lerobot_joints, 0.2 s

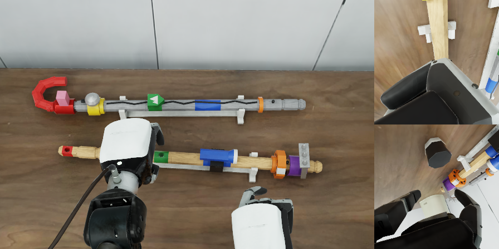R joints 7 2 28 -32 -144 -1 31, 372 -137 76, 53 -52 -67, 84 44 32, 60, tips -11 116 183, -8 195 178, -16 123 109, -30 128 112, -51 130 118. L joints -24 -13 -3 -16 99 15 -58, 478 64 69, 7 -38 -92, 98 -15 13, 47, tips 51 126 169, 46 193 165, 39 129 100, 54 130 101, 76 130 103. Camera 150 8 844, 46 0 -89, 1 -100 0
{"right_j1.pos": 7.3, "right_j2.pos": 2.4, "right_j3.pos": 27.8, "right_j4.pos": -32.4, "right_j5.pos": -144.4, "right_j6.pos": -0.7, "right_j7.pos": 31.0, "right_grip.pos": 62, "right_thumb_x.pos": -10.9, "right_thumb_y.pos": 115.9, "right_thumb_z.pos": 182.9, "right_index_x.pos": -8.1, "right_index_y.pos": 194.6, "right_index_z.pos": 178.3, "right_middle_x.pos": -16.3, "right_middle_y.pos": 123.5, "right_middle_z.pos": 108.7, "right_ring_x.pos": -29.8, "right_ring_y.pos": 128.1, "right_ring_z.pos": 112.0, "right_little_x.pos": -51.0, "right_little_y.pos": 129.7, "right_little_z.pos": 118.0, "left_j1.pos": -24.2, "left_j2.pos": -12.9, "left_j3.pos": -3.4, "left_j4.pos": -15.7, "left_j5.pos": 98.6, "left_j6.pos": 14.7, "left_j7.pos": -58.0, "left_grip.pos": 48, "left_thumb_x.pos": 50.5, "left_thumb_y.pos": 126.5, "left_thumb_z.pos": 169.5, "left_index_x.pos": 46.2, "left_index_y.pos": 192.8, "left_index_z.pos": 164.5, "left_middle_x.pos": 39.4, "left_middle_y.pos": 128.7, "left_middle_z.pos": 100.4, "left_ring_x.pos": 54.2, "left_ring_y.pos": 130.4, "left_ring_z.pos": 101.1, "left_little_x.pos": 76.1, "left_little_y.pos": 130.3, "left_little_z.pos": 103.0}

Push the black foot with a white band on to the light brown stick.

{"right_j1.pos": 7.0, "right_j2.pos": 2.8, "right_j3.pos": 33.7, "right_j4.pos": -28.7, "right_j5.pos": -150.5, "right_j6.pos": 0.9, "right_j7.pos": 31.9, "right_grip.pos": 59, "right_thumb_x.pos": -11.0, "right_thumb_y.pos": 115.6, "right_thumb_z.pos": 183.0, "right_index_x.pos": -8.1, "right_index_y.pos": 194.6, "right_index_z.pos": 178.3, "right_middle_x.pos": -16.3, "right_middle_y.pos": 123.5, "right_middle_z.pos": 108.6, "right_ring_x.pos": -29.8, "right_ring_y.pos": 128.1, "right_ring_z.pos": 112.0, "right_little_x.pos": -51.0, "right_little_y.pos": 129.7, "right_little_z.pos": 118.0, "left_j1.pos": -25.5, "left_j2.pos": -12.1, "left_j3.pos": -2.6, "left_j4.pos": -14.3, "left_j5.pos": 100.1, "left_j6.pos": 15.4, "left_j7.pos": -57.3, "left_grip.pos": 45, "left_thumb_x.pos": 50.7, "left_thumb_y.pos": 126.0, "left_thumb_z.pos": 169.5, "left_index_x.pos": 46.3, "left_index_y.pos": 193.2, "left_index_z.pos": 164.5, "left_middle_x.pos": 39.4, "left_middle_y.pos": 128.7, "left_middle_z.pos": 100.4, "left_ring_x.pos": 54.2, "left_ring_y.pos": 130.4, "left_ring_z.pos": 101.1, "left_little_x.pos": 76.1, "left_little_y.pos": 130.3, "left_little_z.pos": 103.0}
